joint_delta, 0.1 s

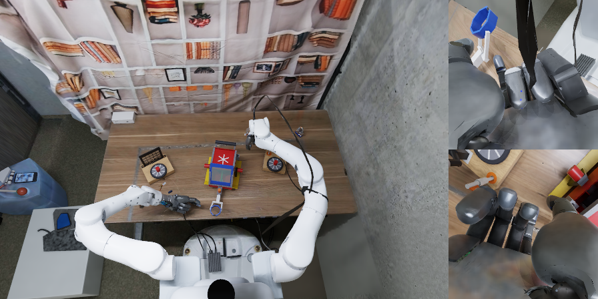R joints 41 -33 -107 -78 10 -34 52, 643 -164 187, -40 -4 -92, -87 34 36, 17, tips -45 -145 237, -43 -170 235, -11 -127 173, 11 -126 167, 23 -134 140. L joints -36 70 133 -105 -88 24 -20, 362 121 95, -44 -90 -1, 2 0 -100, 33, tips -74 143 220, -72 187 221, -32 149 128, -13 151 125, 2 165 111. Camera -94 9 1419, 51 -2 -86, -4 -100 0

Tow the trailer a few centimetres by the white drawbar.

done
